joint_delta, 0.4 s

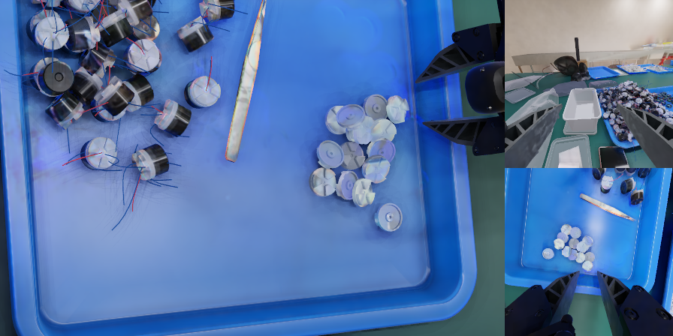R joints 25 -32 -77 -113 30 12 24, 265 -260 45, 0 19 -98, 98 17 4, 27. L joints 137 -66 -92 -135 -19 11 9, 360 208 197, 96 -10 -26, -11 -99 -2, 83. Camera 157 207 726, 8 -43 -90, -3 -90 43

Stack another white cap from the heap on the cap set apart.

R439478526524509499469499
